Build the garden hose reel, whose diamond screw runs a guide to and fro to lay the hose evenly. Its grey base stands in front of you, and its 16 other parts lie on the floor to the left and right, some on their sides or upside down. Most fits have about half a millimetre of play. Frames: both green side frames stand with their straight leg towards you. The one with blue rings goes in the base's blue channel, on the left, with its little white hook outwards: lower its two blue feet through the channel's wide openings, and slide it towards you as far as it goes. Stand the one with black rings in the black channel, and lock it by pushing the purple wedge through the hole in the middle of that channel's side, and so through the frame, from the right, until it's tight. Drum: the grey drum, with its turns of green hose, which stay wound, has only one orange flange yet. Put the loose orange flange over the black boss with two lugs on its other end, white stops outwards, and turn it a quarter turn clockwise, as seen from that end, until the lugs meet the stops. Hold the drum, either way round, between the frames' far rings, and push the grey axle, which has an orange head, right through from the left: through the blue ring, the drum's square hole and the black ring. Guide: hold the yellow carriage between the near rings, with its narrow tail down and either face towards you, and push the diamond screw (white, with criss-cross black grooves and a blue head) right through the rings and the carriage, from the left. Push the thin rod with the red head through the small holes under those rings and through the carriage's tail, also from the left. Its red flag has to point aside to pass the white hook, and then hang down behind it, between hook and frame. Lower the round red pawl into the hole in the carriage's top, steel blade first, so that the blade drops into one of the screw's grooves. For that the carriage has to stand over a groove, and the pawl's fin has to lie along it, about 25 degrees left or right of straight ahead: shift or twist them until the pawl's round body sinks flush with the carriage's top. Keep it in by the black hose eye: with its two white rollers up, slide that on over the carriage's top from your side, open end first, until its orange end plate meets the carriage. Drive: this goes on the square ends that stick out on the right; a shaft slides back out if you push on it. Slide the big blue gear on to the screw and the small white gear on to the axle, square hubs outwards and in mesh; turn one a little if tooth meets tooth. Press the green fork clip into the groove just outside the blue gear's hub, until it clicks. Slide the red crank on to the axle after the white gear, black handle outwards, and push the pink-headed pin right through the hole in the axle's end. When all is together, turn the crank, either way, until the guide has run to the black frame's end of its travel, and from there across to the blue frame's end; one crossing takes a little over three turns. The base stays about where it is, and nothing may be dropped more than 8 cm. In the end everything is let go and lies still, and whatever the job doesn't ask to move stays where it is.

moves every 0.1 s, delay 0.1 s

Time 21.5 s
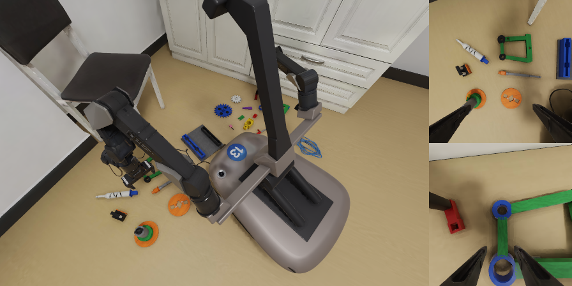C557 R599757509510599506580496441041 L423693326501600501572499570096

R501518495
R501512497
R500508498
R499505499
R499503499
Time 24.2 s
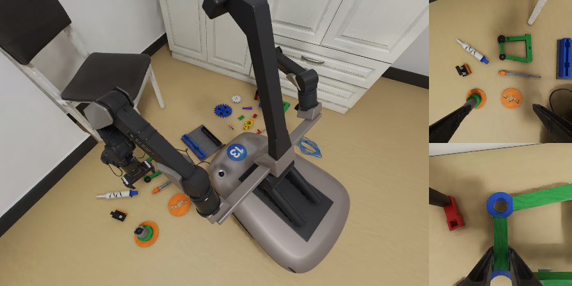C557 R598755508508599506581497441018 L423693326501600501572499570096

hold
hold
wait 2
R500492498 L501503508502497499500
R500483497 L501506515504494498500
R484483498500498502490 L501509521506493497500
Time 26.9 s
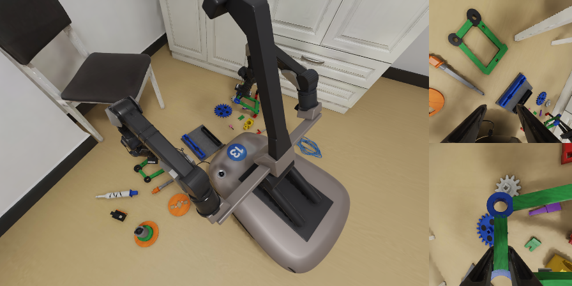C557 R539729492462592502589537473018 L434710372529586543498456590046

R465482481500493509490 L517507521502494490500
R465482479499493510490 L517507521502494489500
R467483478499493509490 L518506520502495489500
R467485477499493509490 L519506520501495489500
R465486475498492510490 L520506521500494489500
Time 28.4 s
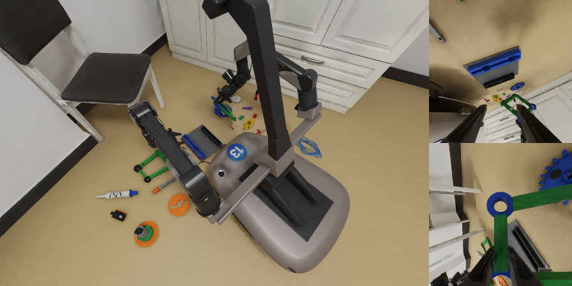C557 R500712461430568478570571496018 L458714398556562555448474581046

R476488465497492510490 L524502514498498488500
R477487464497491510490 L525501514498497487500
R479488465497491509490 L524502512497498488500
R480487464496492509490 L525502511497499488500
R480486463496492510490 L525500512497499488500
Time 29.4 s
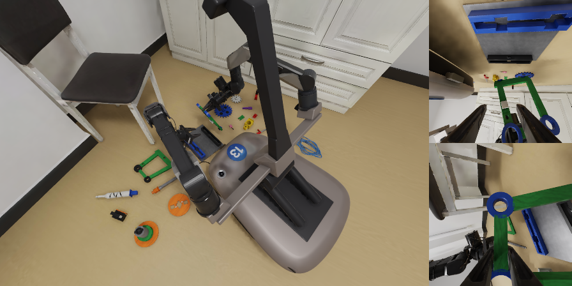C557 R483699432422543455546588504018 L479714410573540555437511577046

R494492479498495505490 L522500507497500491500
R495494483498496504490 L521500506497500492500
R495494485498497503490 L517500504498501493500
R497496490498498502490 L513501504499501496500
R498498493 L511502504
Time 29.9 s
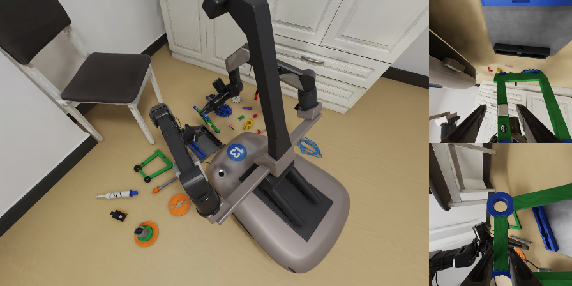C557 R482697427422539451543590504018 L486714413577535553438521576046

R498499495 L511503504
R498499495 L510503504
R498498495 L509503504
R499498495 L509502504
R499499496 L507501503
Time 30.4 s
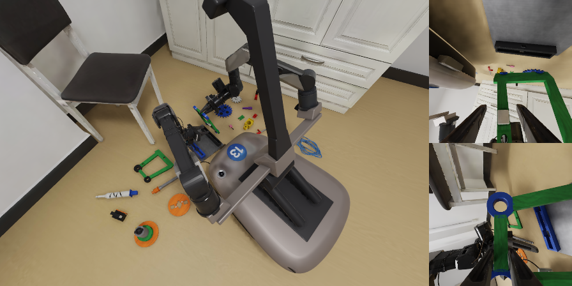C557 R481697427422539451543590503018 L489715414577535553438521576046

R499499498 L505501502
L503500501
L503500501
L503500501
L503500501
L502500500
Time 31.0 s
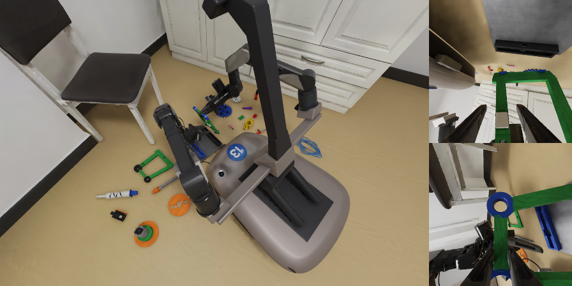C557 R481697426422538450542590503018 L490716415578534553439521576046

hold
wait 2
L507503504499500499500
L513507508
L518510510
L518510509
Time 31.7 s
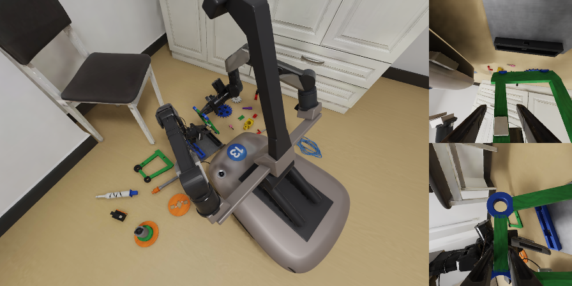C557 R481697426422538450542591503018 L493717418578534553439522576046

L512507505
L510506504
L508506505499500499500
L509506505
L508505504
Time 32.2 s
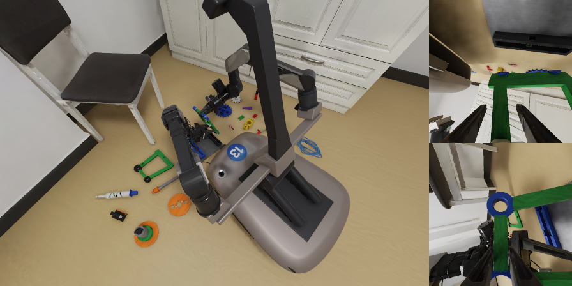C557 R481697426422538450542591503018 L498720421578534553439522576046

L507505503
L506504503
L506503502
L505503502
L504502502
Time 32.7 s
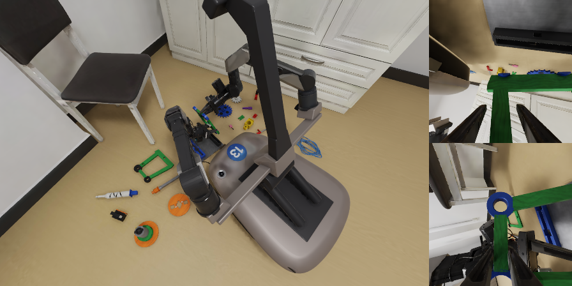C557 R481697426422538450542590503018 L501722422578534552439523576046

L503501502500500500460
L501501501500500500460
L500500500500500500468
L499500500500499500477
L499500500500499500477
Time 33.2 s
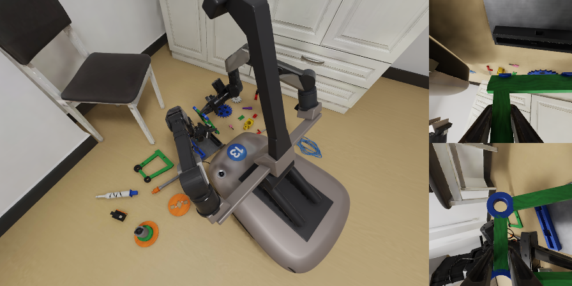C557 R481697426422538450542591503018 L502722422578534552439523576024

L499500501500500500477
hold
hold
hold
hold
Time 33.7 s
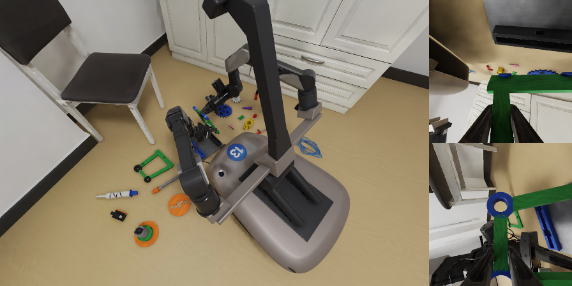C557 R481697426422538451542590503018 L502722422578534552439524576024

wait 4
R500500500500500500514
R500500499500500500512
R500500500501500500510
R500502501
hold
hold
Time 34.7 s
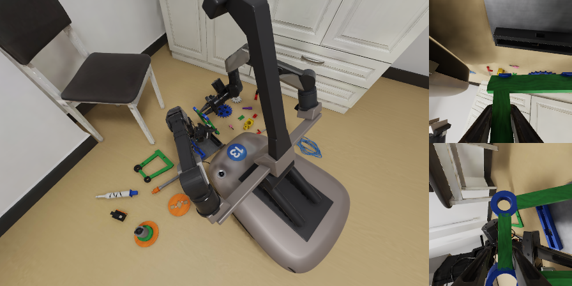C557 R481696426422538450542591503028 L502723422578534552439524576024

hold
R507498506
R513497510
R514496513
R510497513
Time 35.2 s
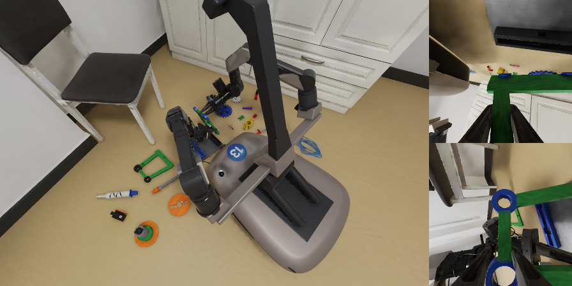C557 R484695427423538449542591504028 L502722422578534552439524576024

R509498511
R508498508
R508498507
R507497507
R507497507
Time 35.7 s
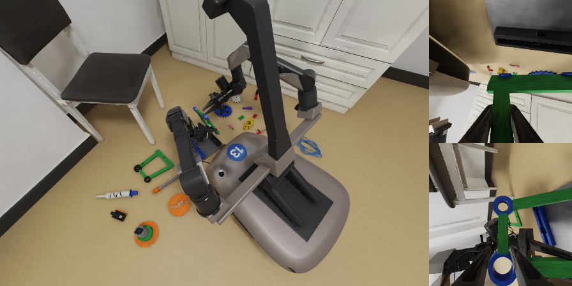C557 R487694429422538450542591504028 L502722422578534552439524576024

R508498507
R506499506
R504500505
R502500503
R501501503
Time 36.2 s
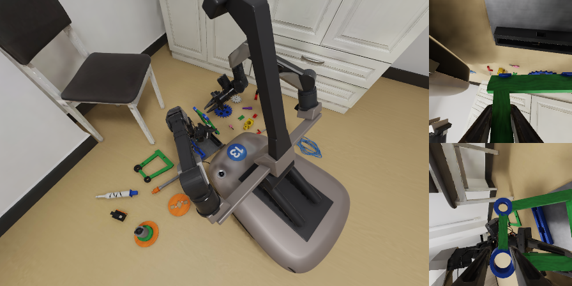C557 R489693431422538450542591504028 L502722422578534552439524576024

R501501502
R501501502
R501501502
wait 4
R505498503 L491503497501499504490
R511496506 L481505493501498508490
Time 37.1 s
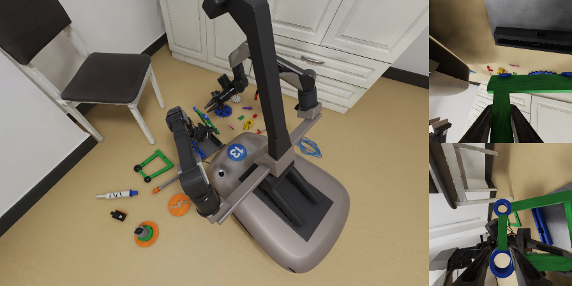C557 R490693431422538450542591504028 L502723422578535552439523576024

R516493512 L472507487499498511490
R518490516500501499500 L466509483498497513490
R515491514 L473506486499498510490
R513490514 L474505485499499510490
R513490514 L472507481498499512490
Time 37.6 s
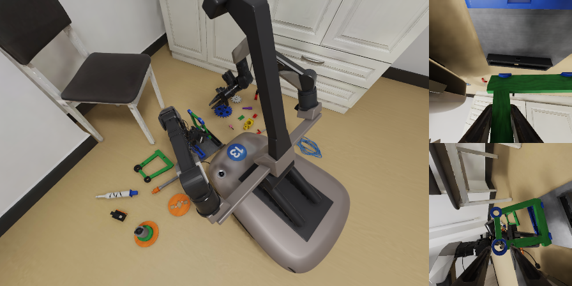C557 R497689436422538450542591504028 L489727415568550554433511574024

R513490515 L472507479498499512490
R511491513 L471507478497500511490
R508492510 L475507480497501510490
R507494507 L479506482497500509490
R504496505 L487505487498500505490
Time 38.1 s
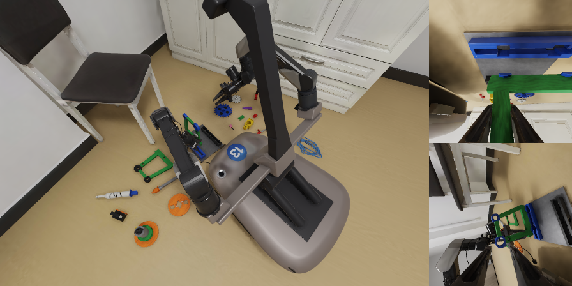C557 R502686441422538450542591504028 L477731405557565551433501574024

R502498503 L495508493
L499512497
L501515497
L502515496
L502510496
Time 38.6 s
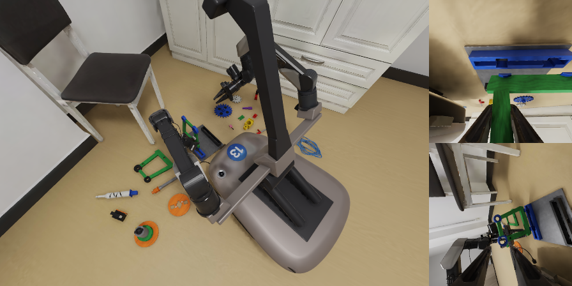C557 R502685442422538450542591504028 L475735404556566551433500574024

L501508497
L499508498
L499507498
L499507497
L499508497
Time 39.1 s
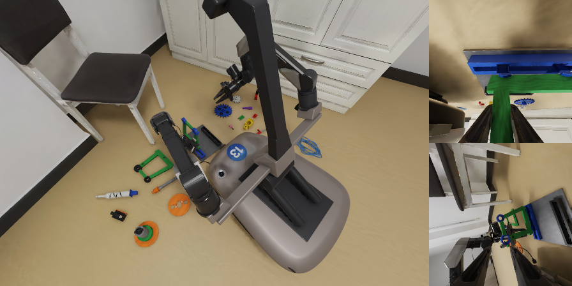C557 R502685442422538450542591503028 L475738404556566550433500574024

L499507497
L500505497
L501502498
hold
hold
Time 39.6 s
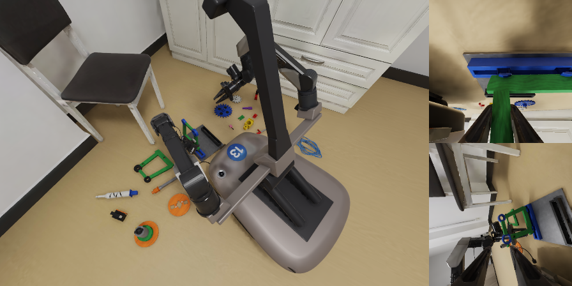C557 R502685442422538450542591503028 L475739403556566550433501574024

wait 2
L500503498501500500490
L500505498
L500506497501501500490
L501506498502501499490
L501505499
L500506499
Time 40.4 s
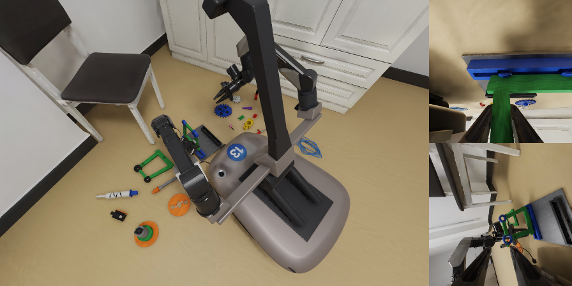C557 R502685442422538450542591503028 L475741402557564551433500575024

L500505499
L500504500
L500506499
L500508500
L500500500
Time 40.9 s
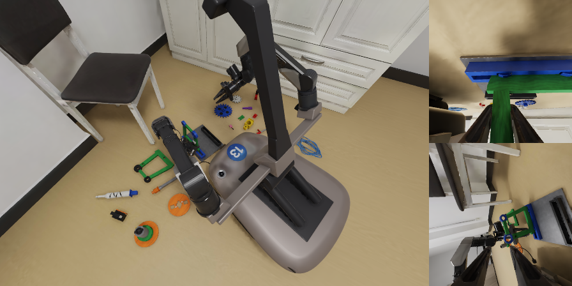C557 R502685442422538450542591503028 L475743403558563552433499575024

L500500500500500500490
L499499501
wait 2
L502499501499500501490
L504497502
L501501501
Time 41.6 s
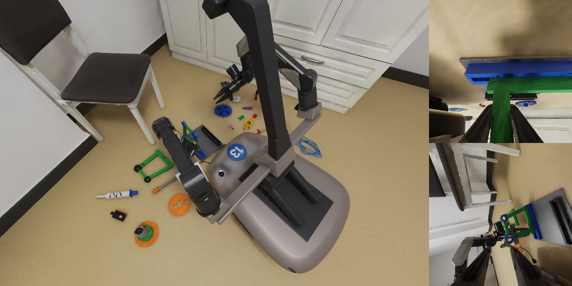C557 R502685442422538450542591503028 L475743403557564551434499575024

L500504501
L500506499
L500508499
L501508499
L502506499
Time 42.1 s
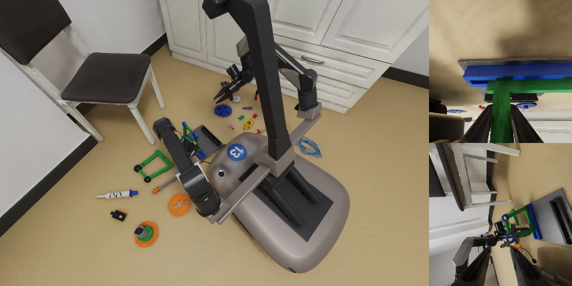C557 R502685442422538450542591503028 L475745403557564551433499575024

L501506499
L501507500
L501505500
L502504499
L501503499
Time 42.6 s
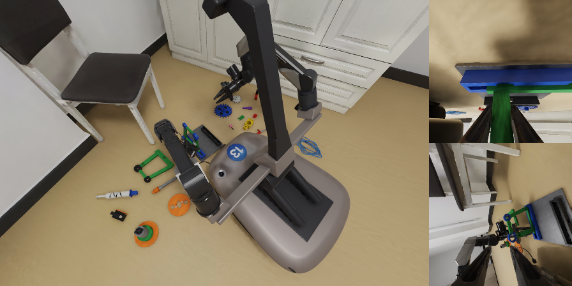C557 R502685442422538450542591503028 L475748403557564551433499575024

L500503500
L500503500
L501502500
L501502499
hold
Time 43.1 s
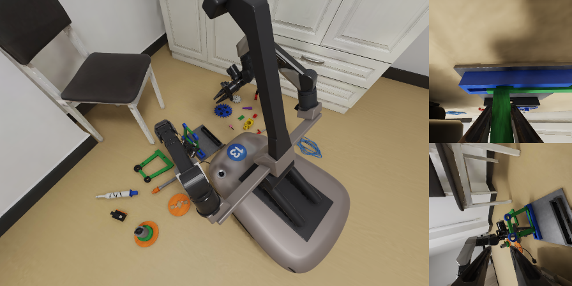C557 R502685442422538450542591503028 L475748403557564551433499575024

hold
L500501500499500501514
L500501500499500501506
hold
hold
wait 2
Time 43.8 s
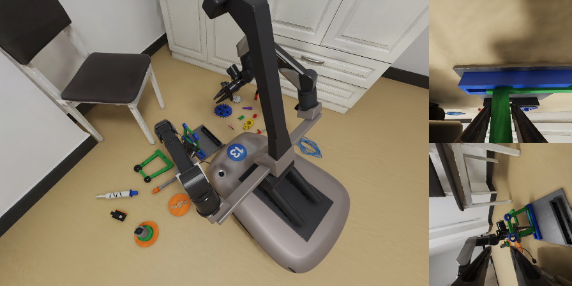C557 R502685442422538450542591503028 L474749403556565551433499575030

hold
L503499498
L506498497
L507498496
L506499496
